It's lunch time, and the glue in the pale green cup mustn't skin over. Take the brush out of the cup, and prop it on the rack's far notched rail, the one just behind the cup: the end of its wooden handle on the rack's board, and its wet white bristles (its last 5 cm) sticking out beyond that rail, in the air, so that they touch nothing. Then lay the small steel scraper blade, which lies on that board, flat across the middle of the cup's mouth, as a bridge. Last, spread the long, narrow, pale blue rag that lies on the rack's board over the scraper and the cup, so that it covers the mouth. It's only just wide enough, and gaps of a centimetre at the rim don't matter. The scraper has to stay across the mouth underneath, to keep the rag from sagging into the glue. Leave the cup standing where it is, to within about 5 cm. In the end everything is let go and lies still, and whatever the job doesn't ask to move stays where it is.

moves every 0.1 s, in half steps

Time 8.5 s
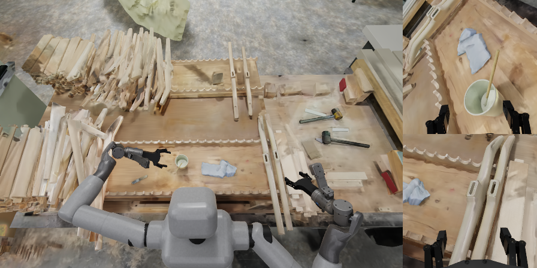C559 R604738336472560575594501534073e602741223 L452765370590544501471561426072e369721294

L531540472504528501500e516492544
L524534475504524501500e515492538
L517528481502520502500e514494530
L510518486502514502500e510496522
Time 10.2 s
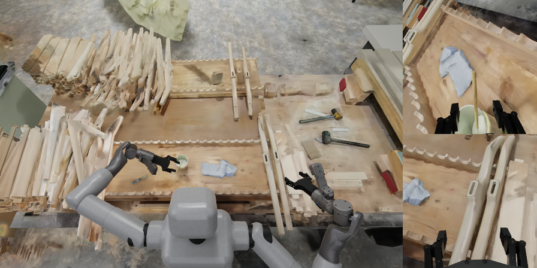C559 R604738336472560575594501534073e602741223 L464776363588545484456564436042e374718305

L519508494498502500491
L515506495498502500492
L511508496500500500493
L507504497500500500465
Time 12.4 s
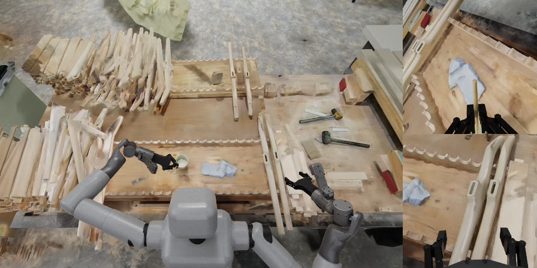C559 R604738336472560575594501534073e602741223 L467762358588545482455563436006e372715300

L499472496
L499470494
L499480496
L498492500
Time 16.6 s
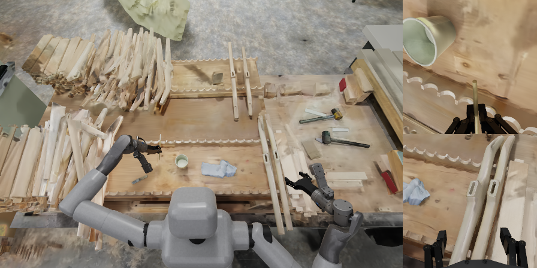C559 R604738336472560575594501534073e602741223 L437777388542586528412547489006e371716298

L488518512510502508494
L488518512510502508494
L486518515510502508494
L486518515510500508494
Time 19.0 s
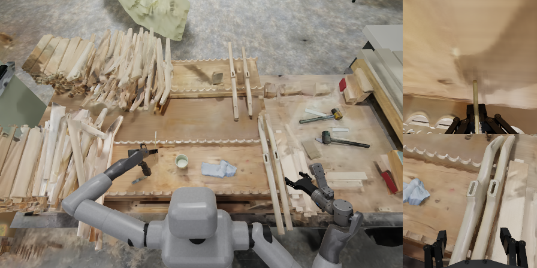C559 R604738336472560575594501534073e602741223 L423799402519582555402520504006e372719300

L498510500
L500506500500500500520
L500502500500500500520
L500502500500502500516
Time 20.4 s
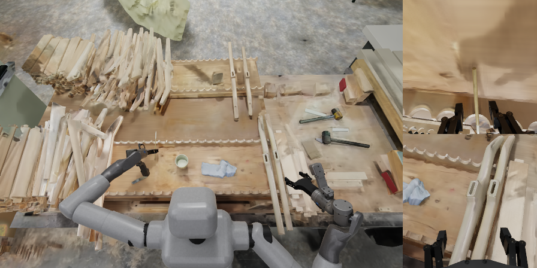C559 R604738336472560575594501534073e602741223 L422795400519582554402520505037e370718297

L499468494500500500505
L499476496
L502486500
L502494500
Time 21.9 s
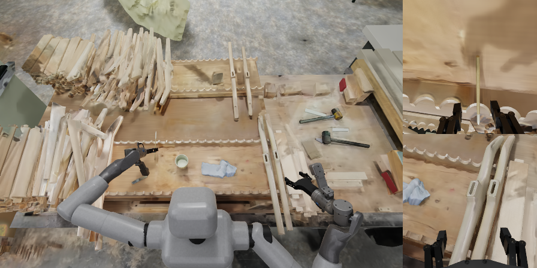C559 R604738336472560575594501534073e602741223 L422791399520581555403523502040e370717294

L488490502500484490500e499490492
L485486505499478486500e498488490
L482486501497472484500e498486488
L474484503499466482500e497484484
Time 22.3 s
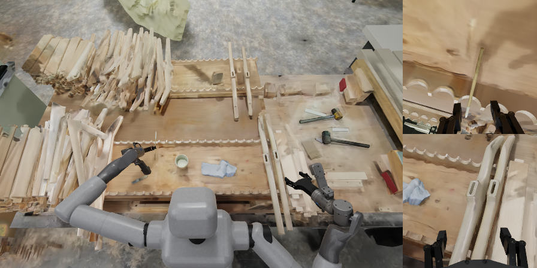C559 R604738336472560575594501534073e602741223 L420788400519580557407534485040e370714292

L467484498496462478500e498482480
L460486493494458477500e498482478
L453488490494454477500e498482476
L450494483491452475500e497484474
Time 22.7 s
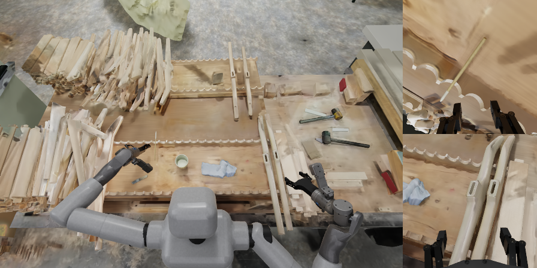C559 R604738336472560575594501534073e602741223 L413785399516579559421546459040e369711289

L447500475487448474500e497486472
L445504468485444472500e497488472
L450510459483444473500e496490470
L456516447478446471500e496494470
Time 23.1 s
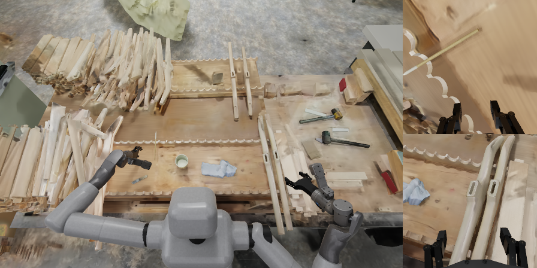C559 R604738336472560575594501534073e602741223 L402786392510583555456553428040e369708283

L464520440476446470500e496496470
L474520436474446470500e496498470
L485522432472450469500e497500472
L497522431472454469500e497502472
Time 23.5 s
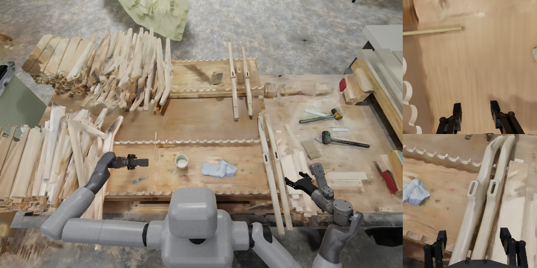C559 R604738336472560575594501534073e602741223 L397791379512590541500542409040e368708277

L507522429472458471500e497504474
L518518432472462471500e498506476
L523514437474466472500e498506478
L525508447477472476500e499506482
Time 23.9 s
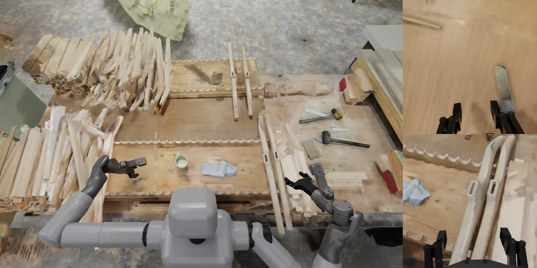C559 R604738336472560575594501534073e602741223 L401795364524594526536516408040e368708272

L526506452479478477500e499506486
L524504463483482483500e498506490
L519502470486488488500e499506492
L515502483492494491500e499504496
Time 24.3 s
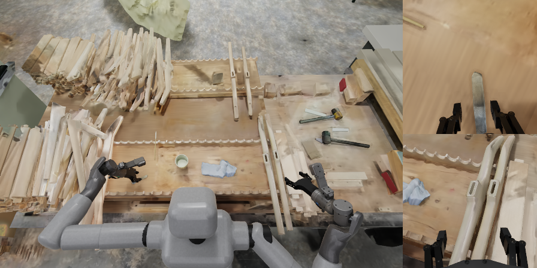C559 R604738336472560575594501534073e602741223 L405795357531593519547502412040e367709270

L507502493e500502498
L501502496
L501502496
L501502496
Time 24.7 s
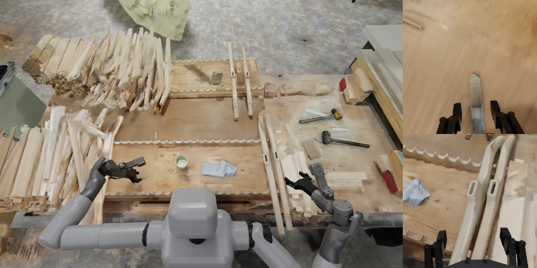C559 R604738336472560575594501534073e602741223 L406795357533593519548500413040e367709270

hold
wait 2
L500506498
L500512498
L500522500500500500493
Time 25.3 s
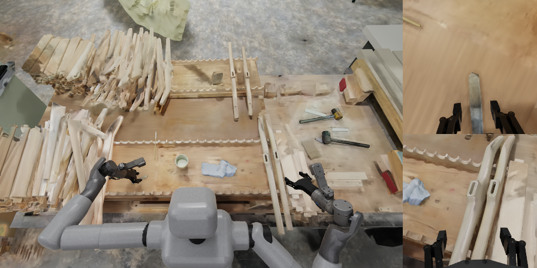C559 R604738336472560575594501534073e602741223 L406796356533593519548500413039e367710270

L500530498500500500493
L500522498500500500495
L498516498
L498516500
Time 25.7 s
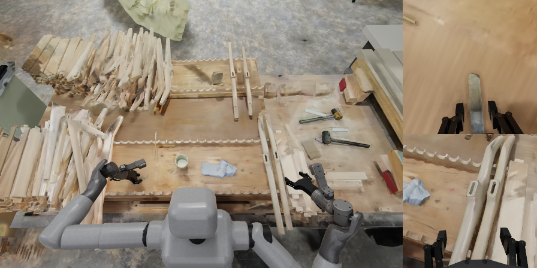C559 R604738336472560575594501534073e602741223 L405800356533593519548501412033e367711271

L500518498
L500514500
L500510500498500500493
L500508500500500500493
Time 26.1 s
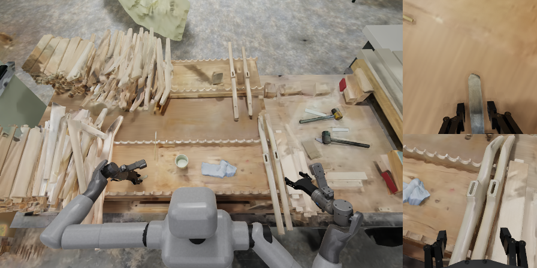C559 R604738336472560575594501534073e602741223 L406802356533593519548501412029e367712271

L500508498500500500491
L497508496498500500494
L497508496498500500491
L498508498498498500494
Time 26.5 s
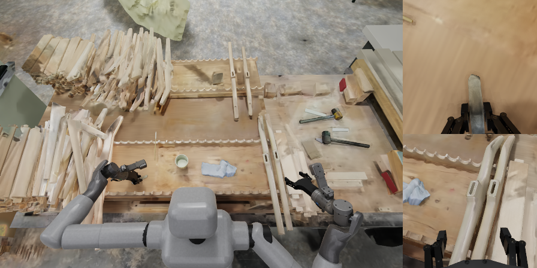C559 R604738336472560575594501534073e602741223 L406802356533593519548501412020e367712271

L498508498498498500492
L498508498500500500493
L497506496500500500490
L497506496498500500490
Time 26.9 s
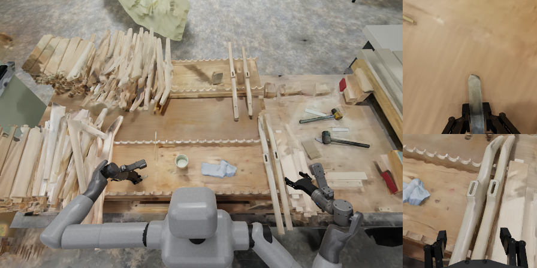C559 R604738336472560575594501534073e602741223 L406802357533592519548501412018e367712271

L497494496498500500483
L497482496498498500483
L500476498500498500483
L500472502
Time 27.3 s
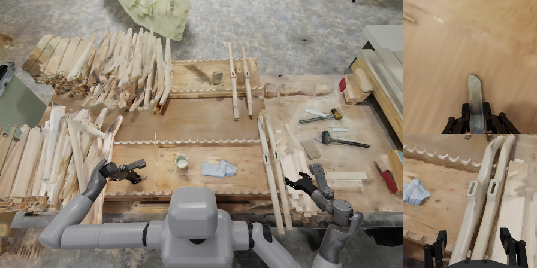C559 R604738336472560575594501534073e602741223 L405800356533593518549500413018e367710270

L500470502
L501468504
L501466504
L501466504
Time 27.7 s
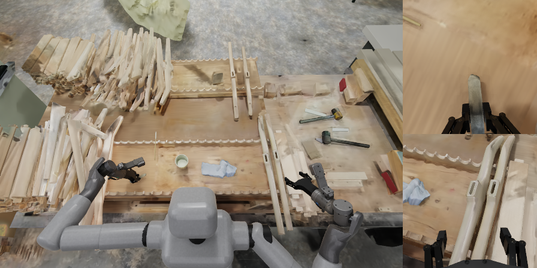C559 R604738336472560575594501534073e602741223 L405794356533593518549500413018e368708269

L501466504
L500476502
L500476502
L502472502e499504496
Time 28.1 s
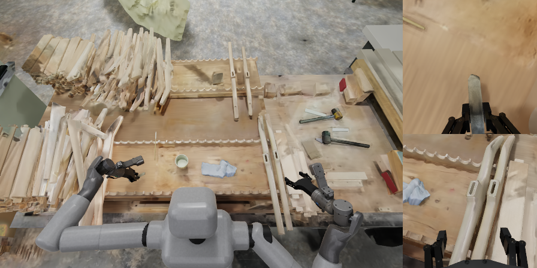C559 R604738336472560575594501534073e602741223 L405789356533593518549500413018e368706268

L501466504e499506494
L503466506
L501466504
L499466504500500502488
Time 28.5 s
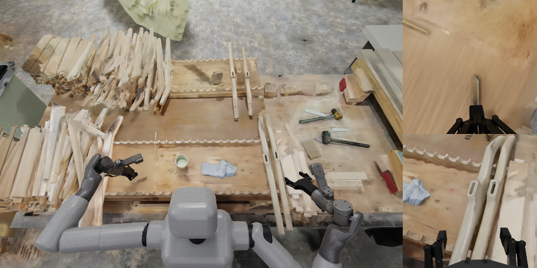C559 R604738336472560575594501534073e602741223 L405783356533593518549500413000e368706267

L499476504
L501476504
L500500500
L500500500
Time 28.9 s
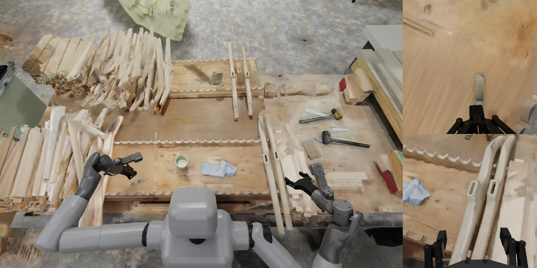C559 R604738336472560575594501534073e602741223 L405781356532593518549500413000e369706267

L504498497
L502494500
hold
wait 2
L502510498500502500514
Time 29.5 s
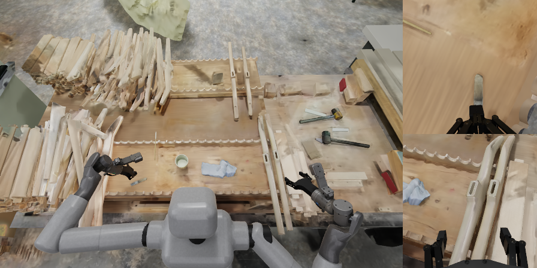C559 R604738336472560575594501534073e602741223 L405781356532593518549500413001e369706267

L499522496500504500509
L499520496500504500506
L499520494500504498514
L499526494500506498515
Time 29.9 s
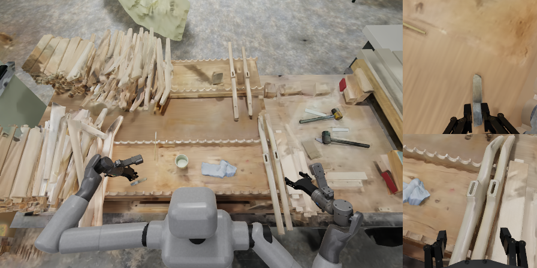C559 R604738336472560575594501534073e602741223 L405785355533593517546500411017e368706267

L497530494500504500510
L497530494500504500500
L499528492
L499528494498504500509
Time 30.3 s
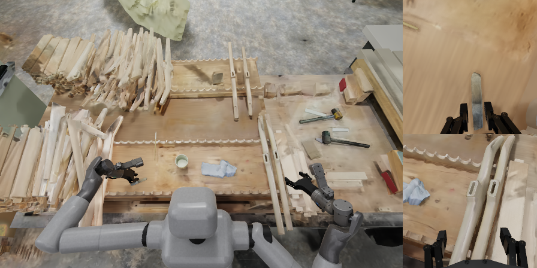C559 R604738336472560575594501534073e602741223 L405790354533593516543500410025e368706267

L501526494500504500509
L501524496500504498506
L499520494
L499518496
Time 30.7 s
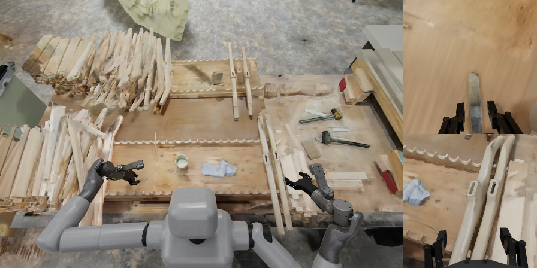C559 R604738336472560575594501534073e602741223 L405794353534593515541500409032e368707268

L500516498
L502516500
L500514500
L500514500
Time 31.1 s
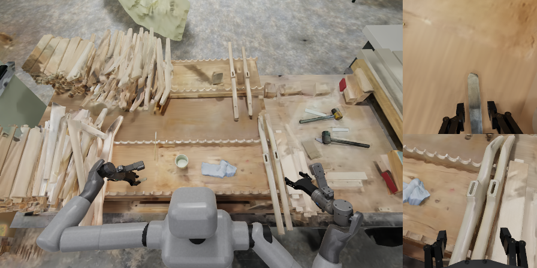C559 R604738336472560575594501534073e602741223 L405797352534593515541500409032e368708268

L500512500
L500512500
L500510500
L500508500
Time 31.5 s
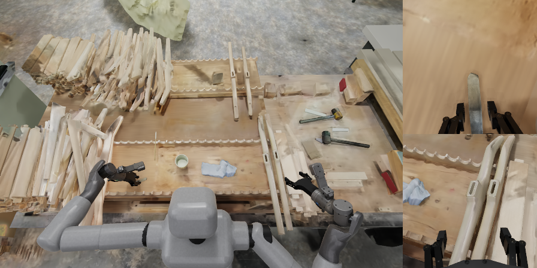C559 R604738336472560575594501534073e602741223 L405799352534593515541500409032e368709269

L500508500
L500508500
L500508500e498514500
L500508500e496514501
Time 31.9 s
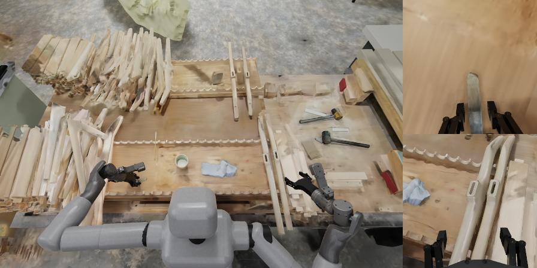C559 R604738336472560575594501534073e602741223 L405800352534593515541500409032e367710269

L500506502
L498504502
L498506502
L500506502
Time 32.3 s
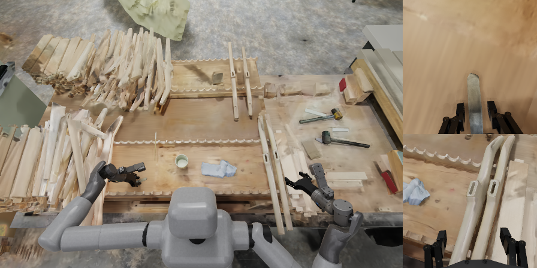C559 R604738336472560575594501534073e602741223 L405801352534593515541500409032e367711269

L500508500
L500508500
L500508500
L500508500
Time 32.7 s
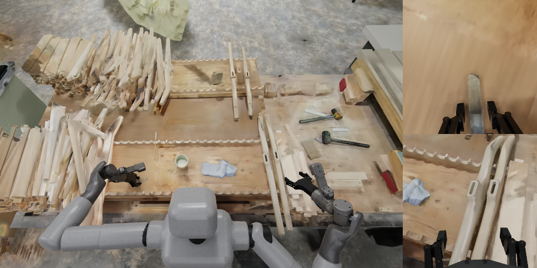C559 R604738336472560575594501534073e602741223 L405802353534593516541500409032e367711269

L500508500
L500508498
L500508498
L500508498
L500508498
L499508496
L499508496
L499508496
L499508496
L499508496
L499508496
L499508496
L499508496
L499506496
L499506496
L500504498498502500496
L500502498
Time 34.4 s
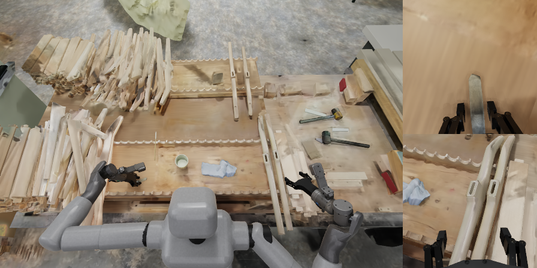C559 R604738336472560575594501534073e602741223 L405802353534593516541500409031e367712269

L500502498500500500494
hold
L502500498500500500494
hold
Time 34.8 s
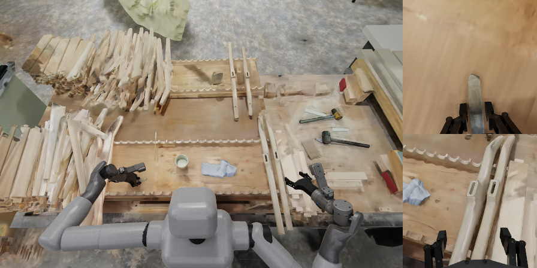C559 R604738336472560575594501534073e602741223 L405802353534593515541500409023e367712269

hold
hold
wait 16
L500500500500500500491
L500500500500500500491
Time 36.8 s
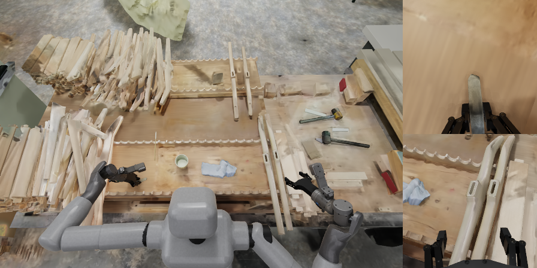C559 R604738336472560575594501534073e602741223 L405802353534593515541500409018e367712269

L500500500500500500495
hold
hold
L500500500500500500506
L500500500500500500490
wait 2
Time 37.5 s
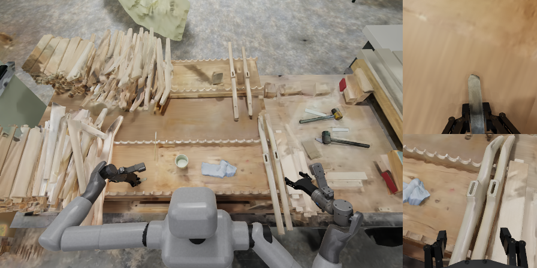C559 R604738336472560575594501534073e602741223 L405802353534593515541500409018e367711269

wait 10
L500496500
L500494500
L500486500
L500480502
L498474502
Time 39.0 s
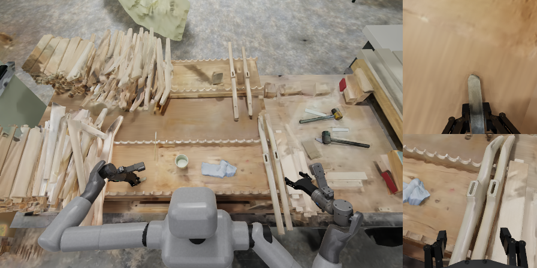C559 R604738336472560575594501534073e602741223 L405799352534593515541500409018e367710268

L500470502
L500468502
L500474502
L498476502
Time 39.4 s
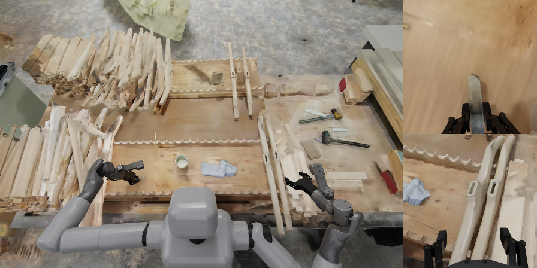C559 R604738336472560575594501534073e602741223 L405794352534593515541500409018e368708267

L500472502
L500468502
L500468502
L500480502
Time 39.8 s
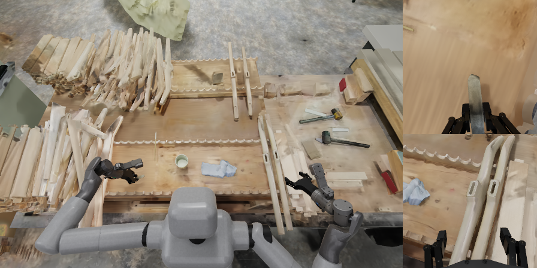C559 R604738336472560575594501534073e602741223 L405788352534593515541500409018e368707266

L500480502
L500474500
L498470502
L499470504
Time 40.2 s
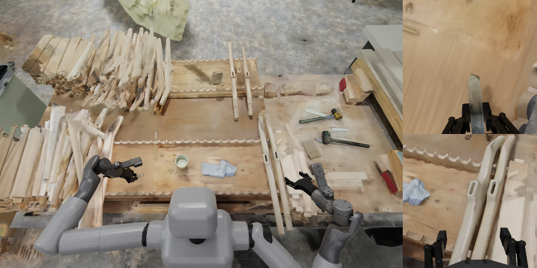C559 R604738336472560575594501534073e602741223 L405784352534593515541500409018e369706265

L499480504
L499480504
L500474500
L498468502
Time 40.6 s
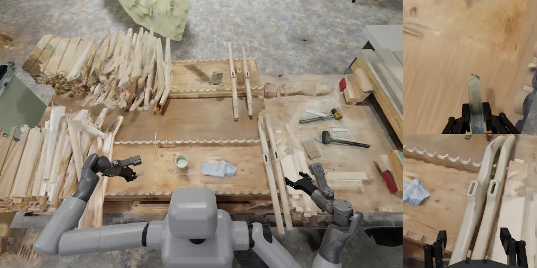C559 R604738336472560575594501534073e602741223 L405779352534593515541500409018e369705265

L498468502
L498468502
L499470504
L499482504
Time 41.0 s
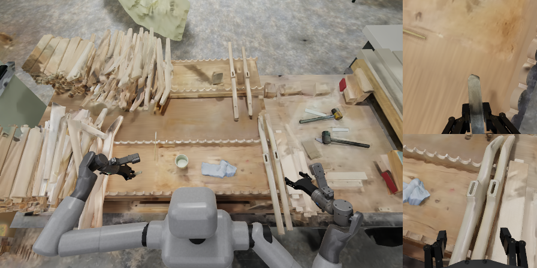C559 R604738336472560575594501534073e602741223 L405773353535593515541500409018e369704264

L498494502e504488501
Le504488501
hold
hold
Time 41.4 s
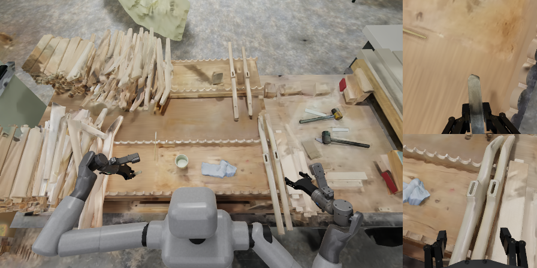C559 R604738336472560575594501534073e602741223 L405773353534593515541500409018e370703264

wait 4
L500502502e498504502
L505504505501498494490e494516503
L514510510500496488490e491532504
L523516516501494482490e485548507
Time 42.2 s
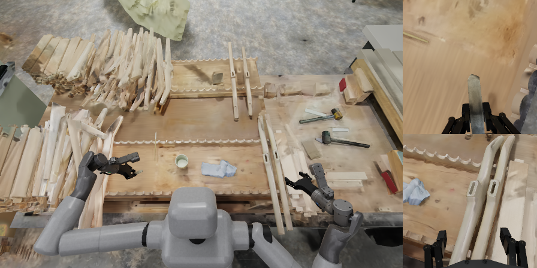C559 R604738336472560575594501534073e602741223 L406774354539590516542498409018e368707265

L537520522502496477490e484562513
L550522529503498475490e486572523
L566522537503502475490e489576537
L585518539501506475490e494574554
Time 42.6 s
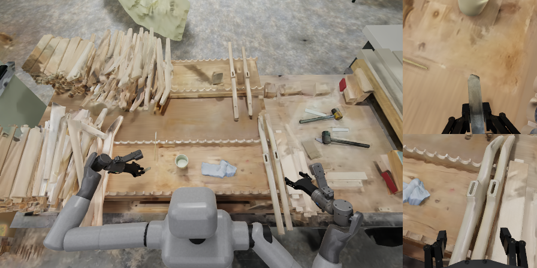C559 R604738336472560575594501534073e602741223 L418779360554582518542492409018e366721271

L601514542500512478490e499568571
L614508542499518482490e508558588
L620502541500522488490e516542599
L623498536501526494490e523522603
